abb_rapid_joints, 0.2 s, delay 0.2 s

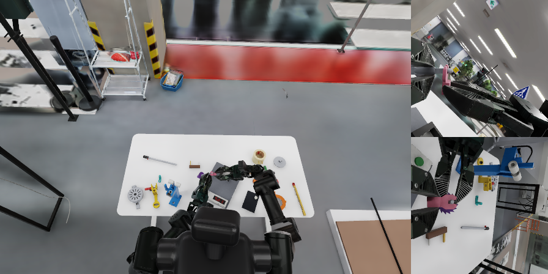R joints -23 -24 19 -88 -3 8 72, 474 -35 146, 9 91 -41, 99 -5 11, 15. L joints 3 19 -39 -96 -31 -2 28, 475 10 139, 94 -33 13, -17 -74 -64, 11. Camera -109 45 1399, 56 -1 -83, 2 -100 2
T_ROB_R: MoveAbsJ [-22.6,-24.5,19.2,-88.3,-3.1,7.7,72.5], vmax, fine, tool0;
T_ROB_R: g_MoveTo 15.4;
T_ROB_L: MoveAbsJ [3.0,18.7,-38.8,-96.2,-31.1,-1.8,28.2], vmax, fine, tool0;
T_ROB_L: g_MoveTo 10.9;

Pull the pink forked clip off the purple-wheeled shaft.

T_ROB_R: MoveAbsJ [-22.3,-25.1,18.6,-86.9,-2.8,7.1,72.7], vmax, fine, tool0;
T_ROB_R: g_MoveTo 0.0;
T_ROB_L: MoveAbsJ [2.9,18.7,-38.3,-96.6,-31.1,-1.8,28.7], vmax, fine, tool0;
T_ROB_L: g_MoveTo 0.0;
